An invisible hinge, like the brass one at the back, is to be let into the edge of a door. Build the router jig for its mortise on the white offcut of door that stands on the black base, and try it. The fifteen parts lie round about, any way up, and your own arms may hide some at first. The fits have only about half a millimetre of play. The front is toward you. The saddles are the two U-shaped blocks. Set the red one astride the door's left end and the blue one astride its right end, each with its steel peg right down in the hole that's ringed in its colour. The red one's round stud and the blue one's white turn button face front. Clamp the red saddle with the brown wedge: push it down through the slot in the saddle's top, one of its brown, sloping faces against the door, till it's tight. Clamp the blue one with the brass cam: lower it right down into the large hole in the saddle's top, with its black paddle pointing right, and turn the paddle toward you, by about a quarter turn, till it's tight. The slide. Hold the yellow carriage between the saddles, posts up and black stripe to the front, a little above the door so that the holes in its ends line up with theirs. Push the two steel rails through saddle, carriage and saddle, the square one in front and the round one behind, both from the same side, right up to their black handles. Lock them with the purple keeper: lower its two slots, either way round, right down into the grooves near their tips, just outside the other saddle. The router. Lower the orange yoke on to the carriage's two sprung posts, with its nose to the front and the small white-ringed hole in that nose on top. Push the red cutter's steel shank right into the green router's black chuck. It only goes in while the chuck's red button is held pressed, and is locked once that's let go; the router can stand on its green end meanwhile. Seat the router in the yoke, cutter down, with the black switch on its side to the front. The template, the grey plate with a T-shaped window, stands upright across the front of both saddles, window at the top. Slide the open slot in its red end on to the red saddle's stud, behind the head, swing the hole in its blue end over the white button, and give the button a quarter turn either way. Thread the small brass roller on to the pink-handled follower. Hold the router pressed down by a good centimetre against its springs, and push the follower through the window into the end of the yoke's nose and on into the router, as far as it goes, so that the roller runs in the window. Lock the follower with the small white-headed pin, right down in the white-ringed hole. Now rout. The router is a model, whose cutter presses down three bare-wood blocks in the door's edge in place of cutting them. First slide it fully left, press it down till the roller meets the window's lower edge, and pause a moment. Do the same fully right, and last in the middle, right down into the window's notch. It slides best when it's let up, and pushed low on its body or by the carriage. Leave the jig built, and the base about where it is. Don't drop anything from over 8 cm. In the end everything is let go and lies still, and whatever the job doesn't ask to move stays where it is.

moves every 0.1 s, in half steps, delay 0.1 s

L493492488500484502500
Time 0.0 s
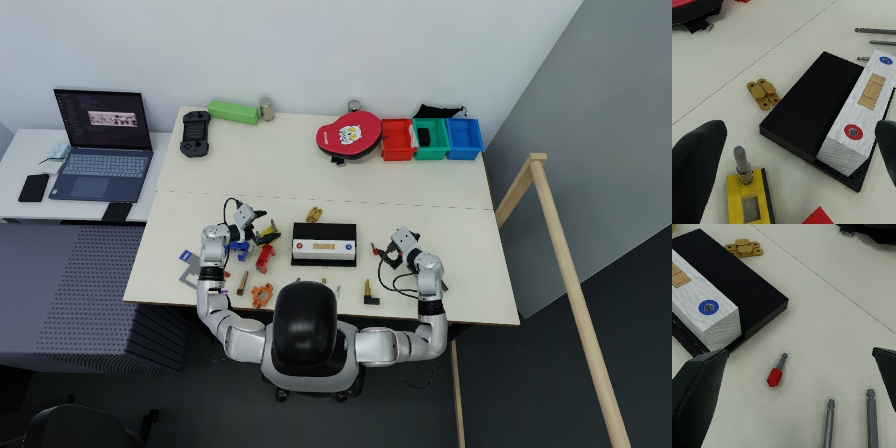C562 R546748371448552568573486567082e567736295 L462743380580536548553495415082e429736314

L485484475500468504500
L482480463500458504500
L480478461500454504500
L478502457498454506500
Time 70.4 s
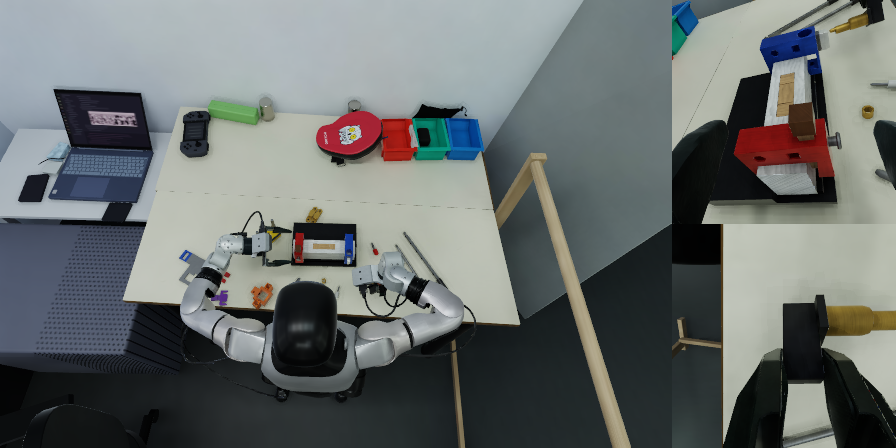C562 R539765339497600496490504599020e571711309 L477747363594530515506531405080e423728312

R515506511504496452490
R512510509504494452490
R512514507504494454490e441478567
R512516507504496454490e433478565
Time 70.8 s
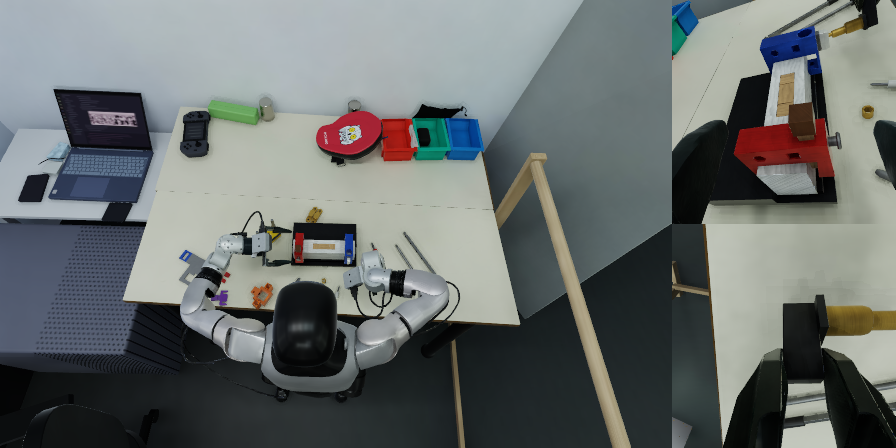C562 R540766341525597498485506599020e563711320 L477747363594530515506531405080e423728312

R516514501501502468490
R516516495499504478490
R510512502501502484490
R500512506503498486490
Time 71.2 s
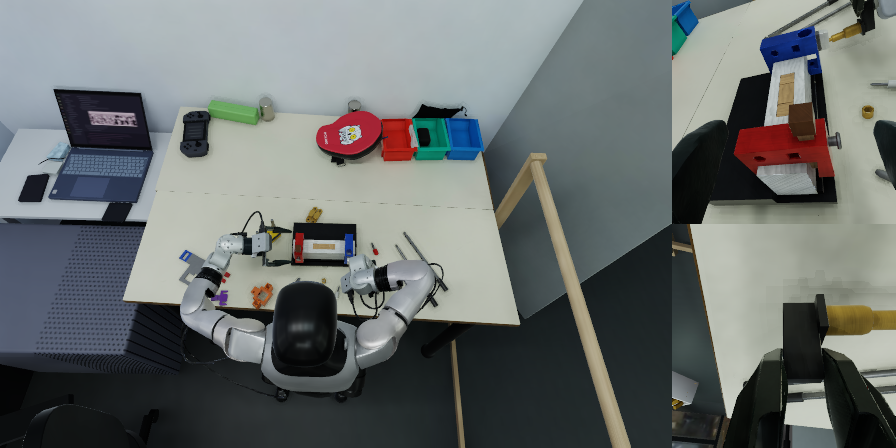C562 R542769341542591498485509598020e555709327 L477747363594530515506531405080e423728312

R500512510505498486490
R501508512507498488490e469496517
R501502512506498492490e477492513
R504498502
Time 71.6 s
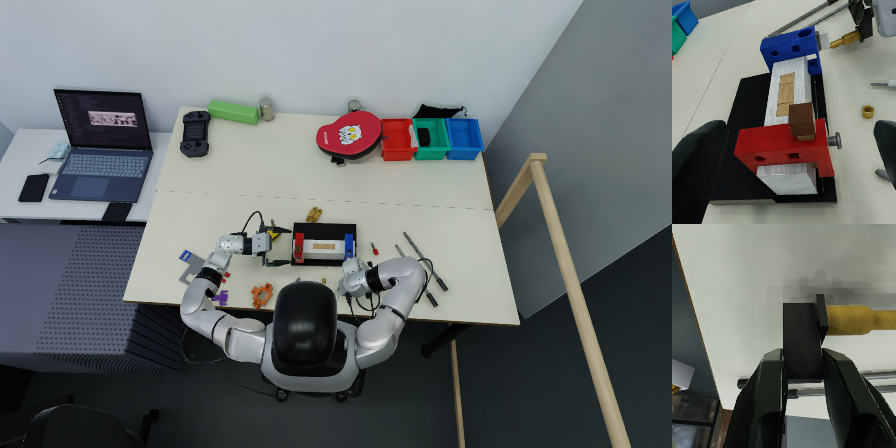C562 R541772342549587501483508598020e551711330 L477747363594530515506531405080e423728312

hold
R498498506
R498496506
R498496506
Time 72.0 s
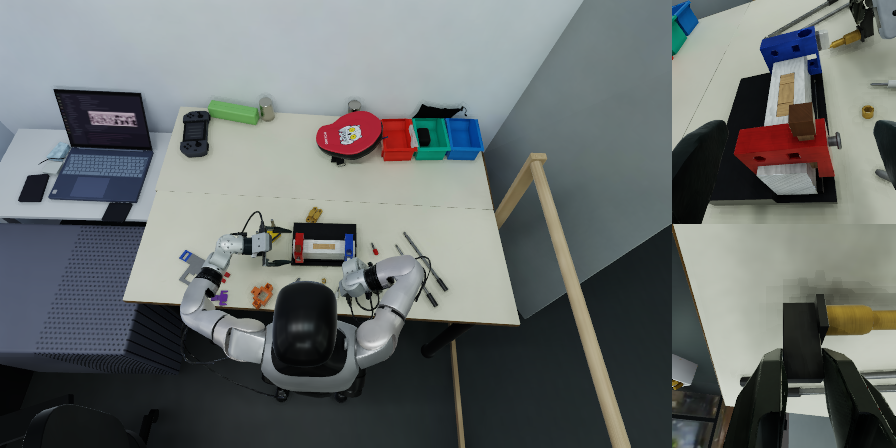C562 R542772341550587500484509598020e550710330 L477747363594530515506531405080e423728312

hold
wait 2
R500506500
R502510500502500498490
R504514500
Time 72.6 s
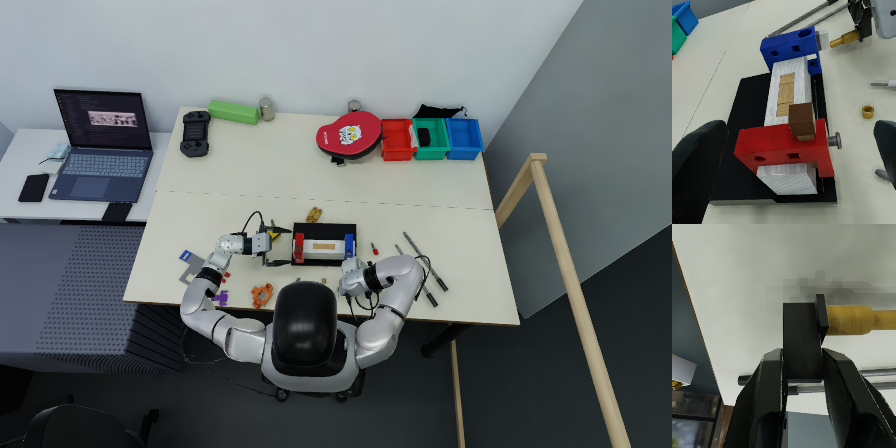C562 R542772342550587501484509598020e550710331 L477747363594530515506531405080e423728312

R506516500
R504512500
R500506502
hold
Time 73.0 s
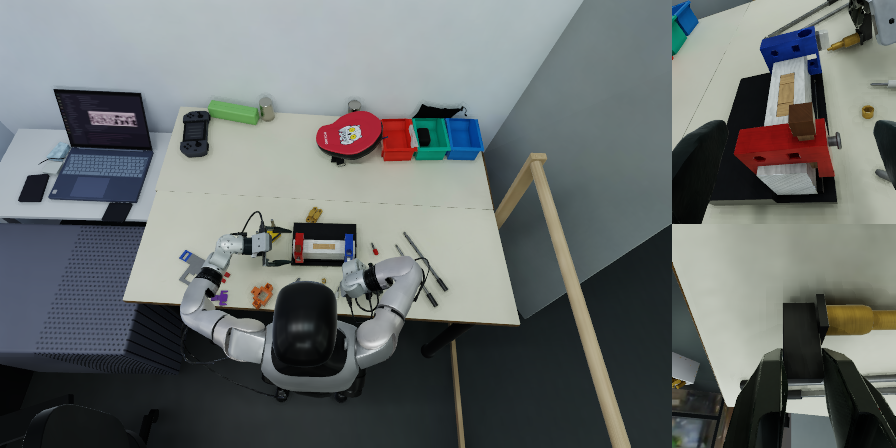C562 R543774341551586500485509598020e549712331 L477747363594530515506531405080e423728312

hold
hold
hold
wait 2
R500502500500500500514
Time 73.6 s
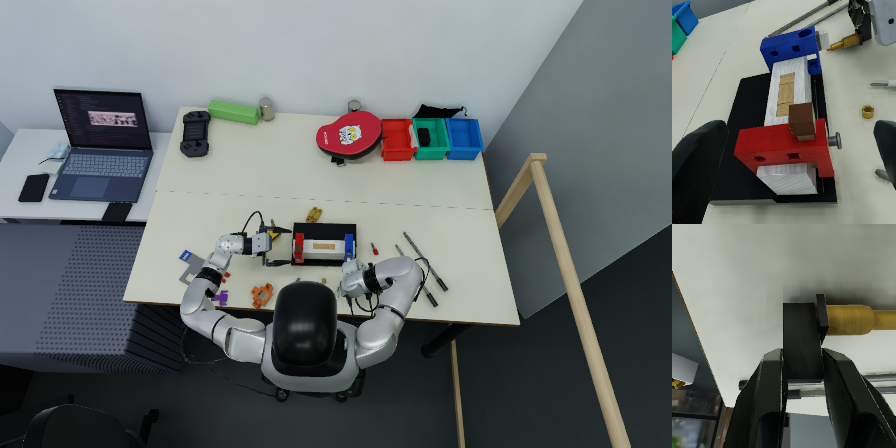C562 R543774342551586501485508599020e549712331 L477747363594530515506531405080e423728312

R500500500500500500509
R500500498500500500506
hold
hold
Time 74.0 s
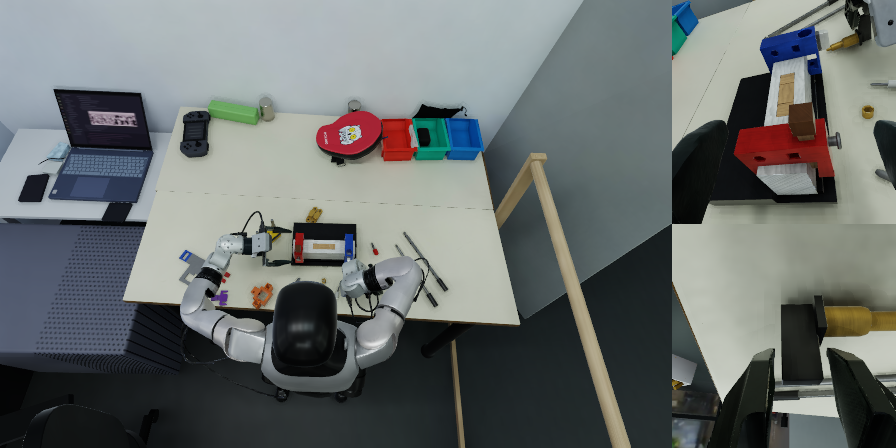C562 R543774342551586501485508598029e549712331 L477747363594530515506531405080e423728312

hold
hold
R494480500500500500540
R486460501500500500540
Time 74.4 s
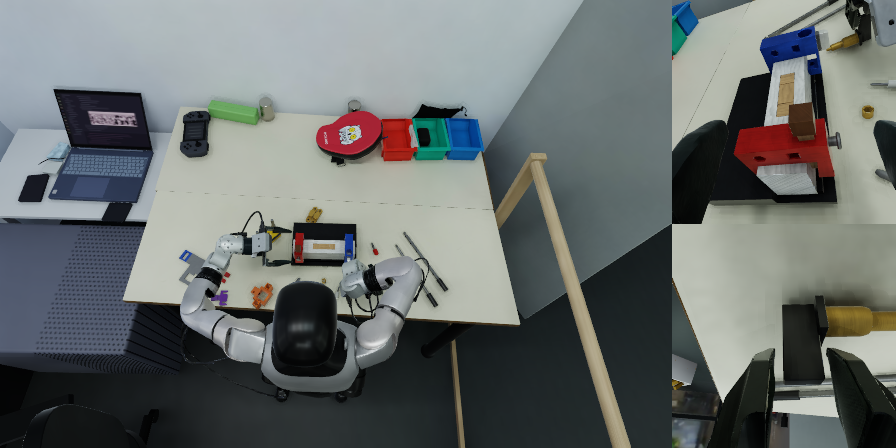C562 R542774342551586502484507598035e549711331 L477747363594530515506531405080e423728312

R478456499496492506540
R472466493493484512520
R468478493491474520508
R464484496493466524500
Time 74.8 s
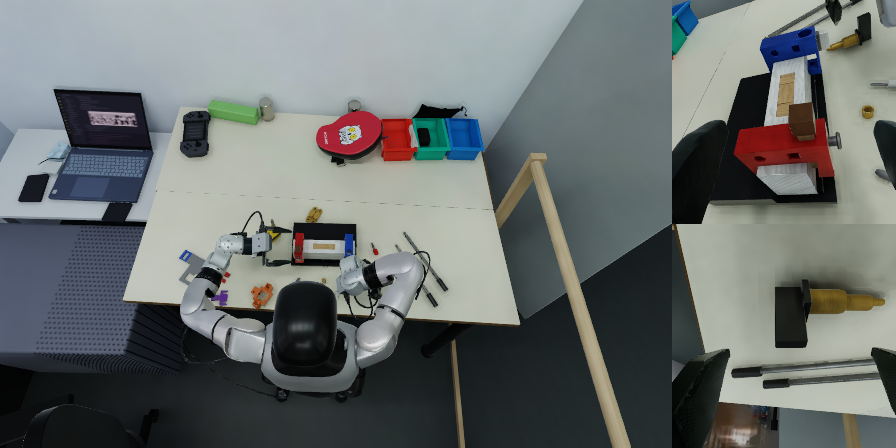C562 R539768343548587504480506598081e549706331 L477747363594530515506531405080e423728312

R464486500495462524500
R462484502499460524500e525470481
R466480506503458524500e529468477
R470480497501460524500
